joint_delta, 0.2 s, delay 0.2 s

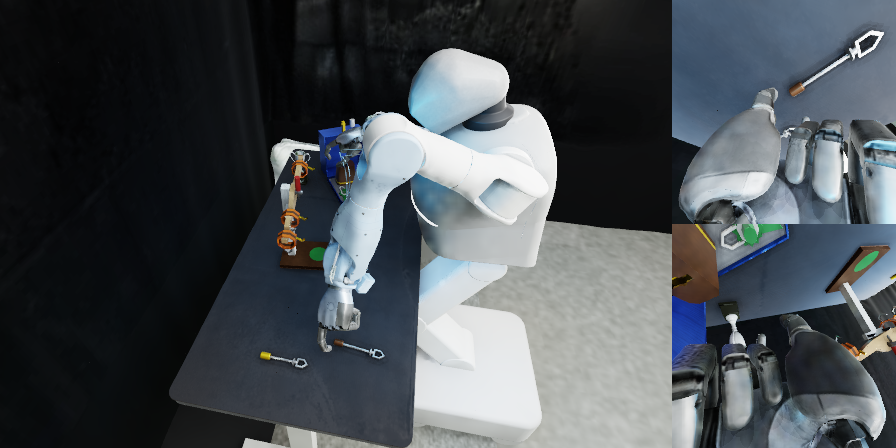R joints -5 -32 101 123 -123 29 -35, 431 -315 155, 40 23 -89, -70 70 -14, 38, tips -56 -69 199, -52 -114 199, -27 -76 98, -7 -80 92, 11 -87 83. L joints 127 -8 -95 104 31 -27 -31, 362 360 55, -20 -3 -98, 9 99 -5, 64, tips -56 60 200, -56 136 200, -22 76 100, -3 78 94, 16 85 83. Camera 309 932 973, 7 -74 -67, -100 -10 0

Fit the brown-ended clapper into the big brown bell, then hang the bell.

R397656667512491496508502t500500500i500500500 L500500500500500500500502t500501500i500500500
